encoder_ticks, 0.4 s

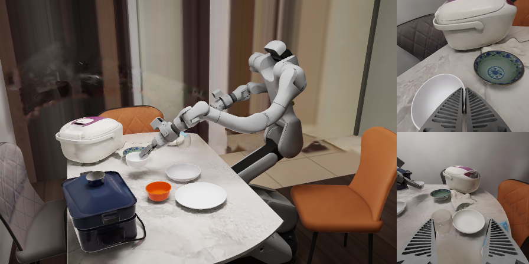R joints -144 4 9 -166 5 -24 7, 349 -265 159, 92 -1 -38, 0 -100 1, 119. L joints 30 14 23 -79 13 53 -47, 755 47 98, 58 -46 -67, -72 -68 -16, 5. Camera 1067 1677 817, -33 -88 -34, -94 35 0
411,2093,2153,157,2103,1771,2126,119,2393,2207,2313,1144,2195,2645,1514,5

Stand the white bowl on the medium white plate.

411,2093,2153,157,2103,1771,2126,119,2394,2208,2311,1141,2197,2648,1512,0
